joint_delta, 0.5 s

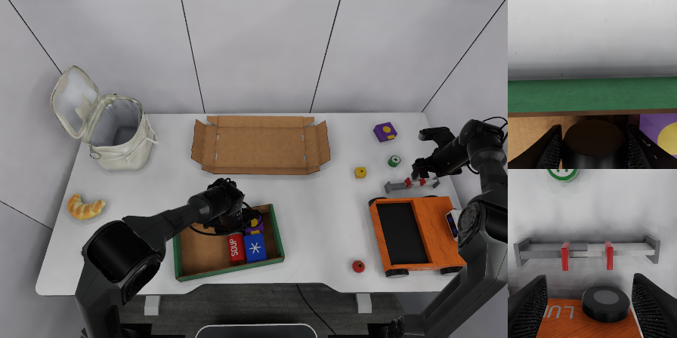R joints -22 120 -97 1 66 -30, 412 -472 99, 11 0 -99, 10 -99 1, 61. L joints -40 114 -71 1 49 -50, 284 70 32, 2 -2 -100, 18 -98 3, 46. Camera 10 19 856, 49 -1 -87, -1 -100 0

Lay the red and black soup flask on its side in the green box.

R500500500500500500499 L475536454503513473496
